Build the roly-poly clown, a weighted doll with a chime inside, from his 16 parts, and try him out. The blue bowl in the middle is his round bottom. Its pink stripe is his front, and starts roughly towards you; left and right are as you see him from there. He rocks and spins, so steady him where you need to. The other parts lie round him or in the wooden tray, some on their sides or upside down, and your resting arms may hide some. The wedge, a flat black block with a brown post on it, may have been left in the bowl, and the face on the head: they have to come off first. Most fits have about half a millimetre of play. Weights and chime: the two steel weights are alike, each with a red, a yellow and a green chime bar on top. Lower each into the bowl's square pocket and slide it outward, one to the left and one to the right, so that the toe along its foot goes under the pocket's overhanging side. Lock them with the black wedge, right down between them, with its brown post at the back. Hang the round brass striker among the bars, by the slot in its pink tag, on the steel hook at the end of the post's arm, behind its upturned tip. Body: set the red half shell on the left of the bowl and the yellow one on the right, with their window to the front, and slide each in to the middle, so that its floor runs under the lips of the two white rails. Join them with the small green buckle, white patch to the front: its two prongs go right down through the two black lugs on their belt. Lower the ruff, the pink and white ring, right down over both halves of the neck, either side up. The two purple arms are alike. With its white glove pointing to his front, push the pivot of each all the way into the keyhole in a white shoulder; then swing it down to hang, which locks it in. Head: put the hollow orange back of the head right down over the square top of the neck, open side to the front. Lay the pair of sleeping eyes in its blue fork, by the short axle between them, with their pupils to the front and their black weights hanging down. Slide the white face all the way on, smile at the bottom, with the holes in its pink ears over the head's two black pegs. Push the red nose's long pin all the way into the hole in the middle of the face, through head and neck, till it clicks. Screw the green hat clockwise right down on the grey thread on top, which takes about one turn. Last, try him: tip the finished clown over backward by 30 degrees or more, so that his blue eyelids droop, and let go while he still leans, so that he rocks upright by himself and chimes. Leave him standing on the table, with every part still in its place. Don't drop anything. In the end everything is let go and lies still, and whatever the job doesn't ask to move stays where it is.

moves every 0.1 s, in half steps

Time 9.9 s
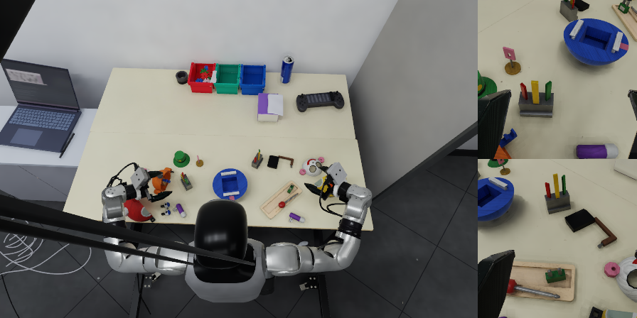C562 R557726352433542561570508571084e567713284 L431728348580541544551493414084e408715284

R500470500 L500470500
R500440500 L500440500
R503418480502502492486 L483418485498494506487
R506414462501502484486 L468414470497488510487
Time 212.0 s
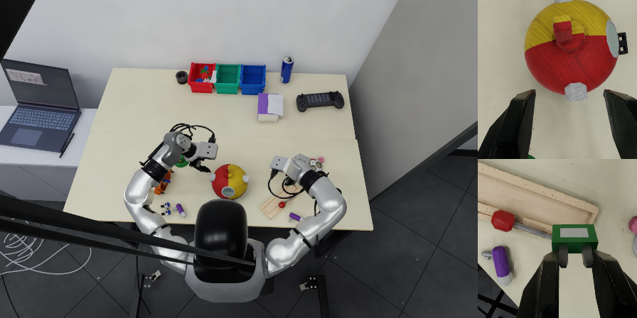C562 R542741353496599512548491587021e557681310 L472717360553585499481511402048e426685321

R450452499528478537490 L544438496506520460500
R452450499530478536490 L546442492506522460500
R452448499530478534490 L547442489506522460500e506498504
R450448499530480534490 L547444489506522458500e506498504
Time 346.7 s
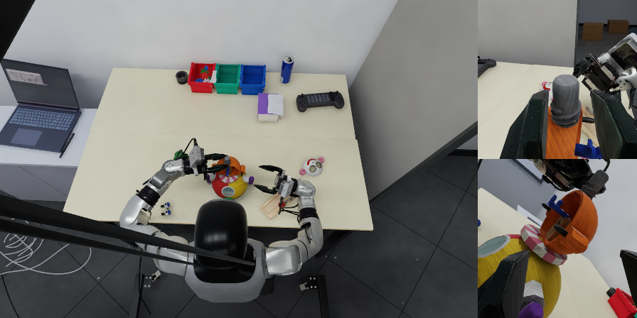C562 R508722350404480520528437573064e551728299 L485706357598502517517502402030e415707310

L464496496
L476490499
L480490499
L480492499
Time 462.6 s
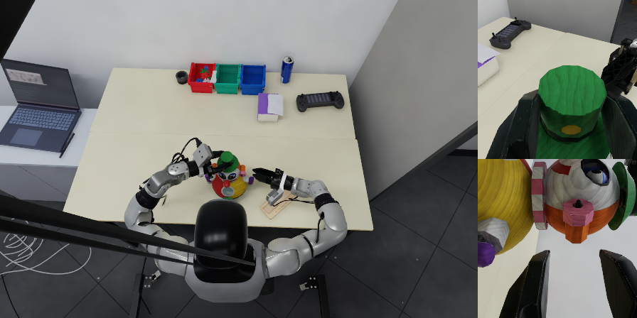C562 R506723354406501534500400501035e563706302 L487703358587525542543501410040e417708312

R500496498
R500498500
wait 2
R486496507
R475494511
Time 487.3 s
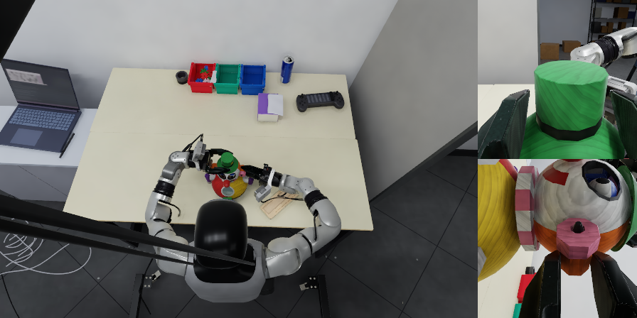C562 R496722358406500535500400501020e560709306 L489707357599489494494498400057e428718316

L498476502504456494500
L496476504504454494500
L494476504506456496500
L494478504506456496500
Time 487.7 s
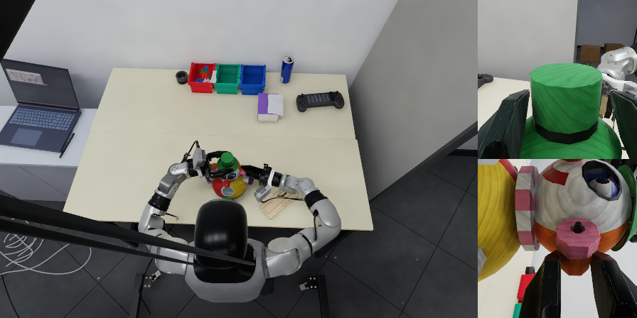C562 R496722358406500535500400501020e560709306 L489706358597488520521499402057e423723308

L494480506504454496500
L492480506504452496500
L490482507504452496500
L490484507502454496500
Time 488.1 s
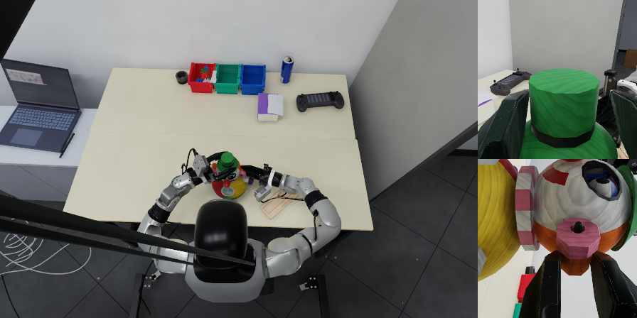C562 R496722358406500535500400501020e560709306 L489705358588487546547499412057e422726303

L490488507502454498500
L490490507502452500500
L490494505502452500500
L492498504500452500500
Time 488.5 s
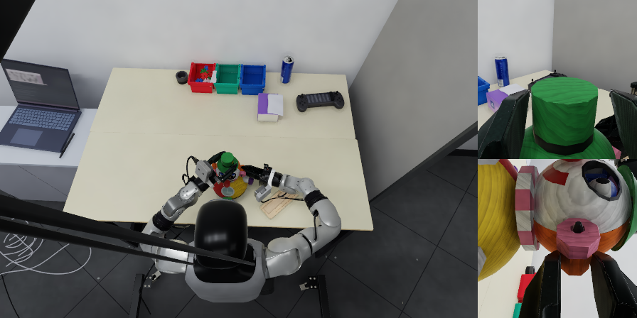C562 R496722358406500535500400501020e560709306 L488704359571486569569500428057e424730301

L490500505500452500500
L490502503500454500500
L490502503500454502500
L492502502500454502500
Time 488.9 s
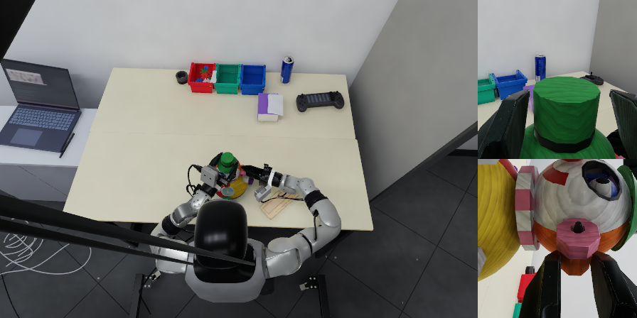C562 R496722358406500535500400501020e560709306 L488704359550486586587499450057e431733302

L492502502500452502500
L490504503500452502500
L490504503500452502500
L490506501500452502500
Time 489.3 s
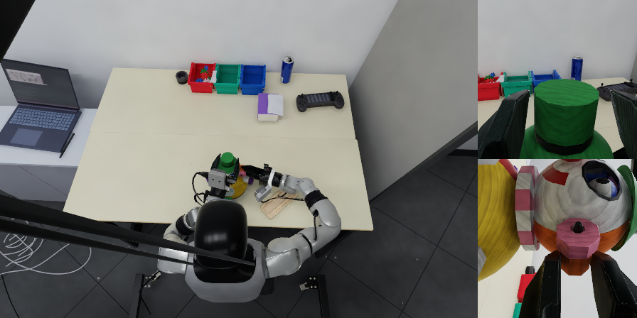C562 R496722358406500535500400501020e560709306 L487703360524486596597499476057e443736305

L490508503498452504500e559502513
L488508501498452504500e560500507
L490506501498452504500
Re500500500 L492506500500468502500e538500500
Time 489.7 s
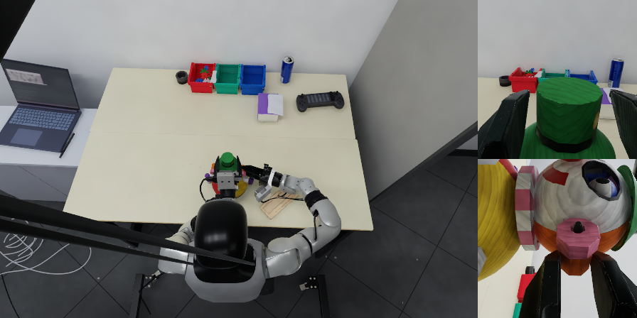C562 R496722358406500535500400501020e560709306 L486704360497487599600499503057e453736306

L494504500500472504500
Re500500500 L494504500500482502500e512496503
Re500500500 L498502498500490500500e502494508
L496504498500484500500
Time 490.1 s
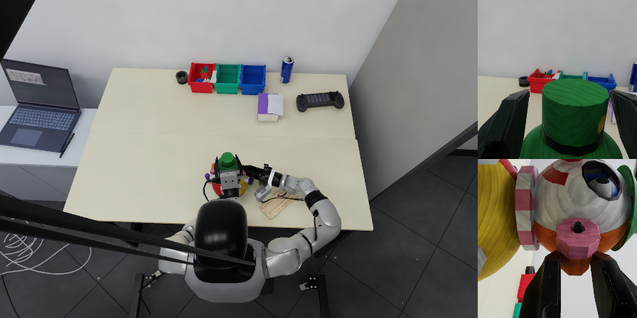C562 R496722358406500535500400501020e560709306 L484703360486486598599501514057e456735307

L502504498498488500500
L502504498498492500500
hold
hold
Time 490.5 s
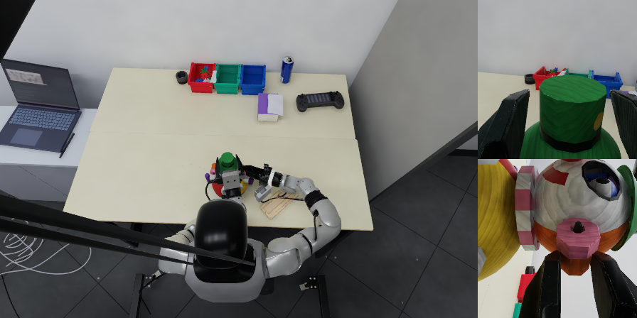C562 R496722358406500535500400501020e560709306 L485704360482487598598501518057e458735308

hold
L500500498502500500495
L500500500502500500495
L500500500500500498494
L498502500500500500494
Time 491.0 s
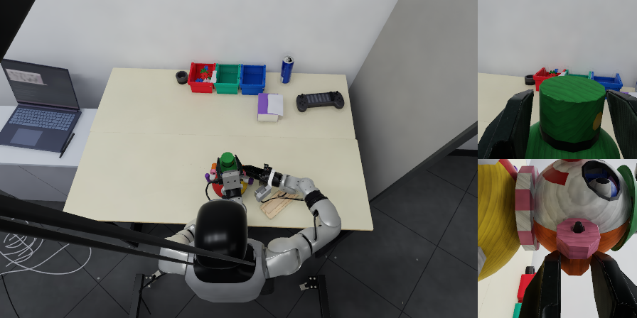C562 R496722358406500535500400501020e560709306 L485704360482486597598500518050e458735308

L498502500500500500494
L498502500500500500494
L500500500500500498494
L500500500500500500494
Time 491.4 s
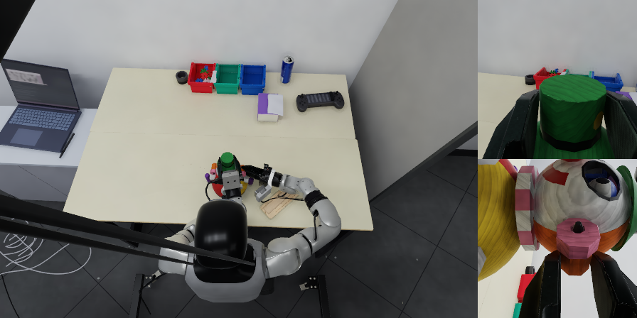C562 R496722358406500535500400501020e560709306 L485704360482486597598500518042e458735308

L500500500500500500494
L500500500500500500494
L500500500500500500495
L500500500500500500495
L502500500500512500507
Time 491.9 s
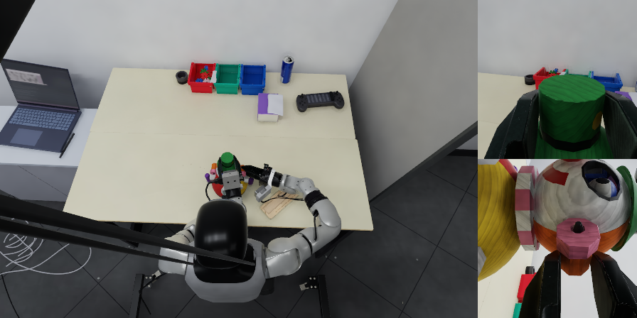C562 R496722358406500535500400501020e560709306 L485704360483486598598501517041e457735307

L504500500500526502500
L506500500498538500500
L506500500498544500500e453512485
L506500500498546498500e447510483
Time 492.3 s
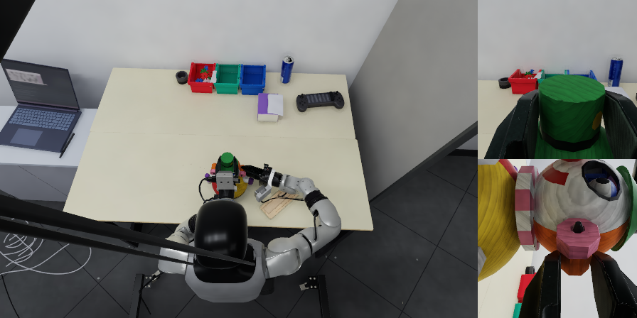C562 R496722358406500535500400501020e560709306 L485704360505486599600501496041e449736306

L506500500500546500500
L508498500500546500500
L506498498498546498500
L506500498498546498500
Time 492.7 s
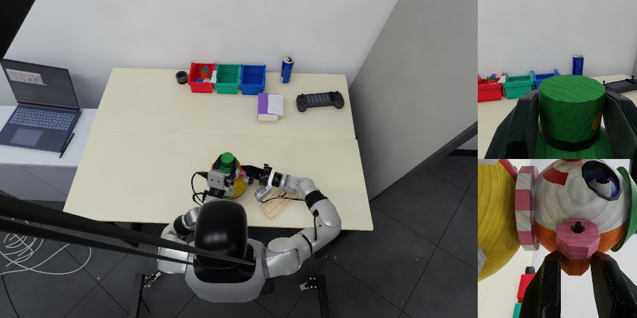C562 R496722358406500535500400501020e560709306 L486704360531486594595502468041e438735304

L506500498498548498500
L506498498500548498500
L506498498498548498500
L506498498498546498500
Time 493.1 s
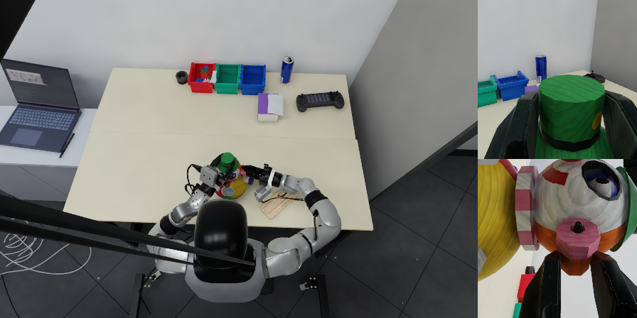C562 R496722358406500535500400501020e560709306 L487704360556487582582502443041e428732301

L506500496498548498500
L506500496498548498500
L504500494498548498500
L504500494498548500500
